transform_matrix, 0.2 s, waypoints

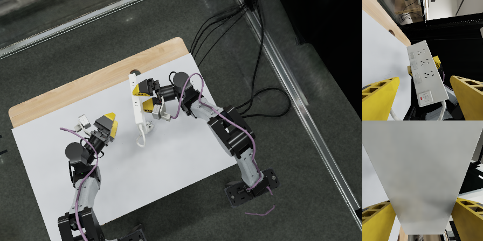R 467 -18 151, 22 98 -4, 33 -3 94, 86. L 428 92 173, 54 -83 -13, 3 -13 99, 94. Camera 125 -34 1295, 18 -8 -98, -42 -91 0
right matrix: -0.920 0.328 0.217 0.467 0.219 -0.031 0.975 -0.018 0.326 0.944 -0.043 0.151; gripper: 0.086
left matrix: 0.842 0.029 0.539 0.428 0.537 -0.135 -0.833 0.092 0.048 0.990 -0.129 0.173; gripper: 0.094

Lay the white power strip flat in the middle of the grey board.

right matrix: -0.985 0.133 0.111 0.472 0.110 -0.016 0.994 -0.013 0.134 0.991 0.001 0.175; gripper: 0.045
left matrix: 0.880 -0.002 0.475 0.436 0.474 -0.060 -0.878 0.075 0.030 0.998 -0.052 0.181
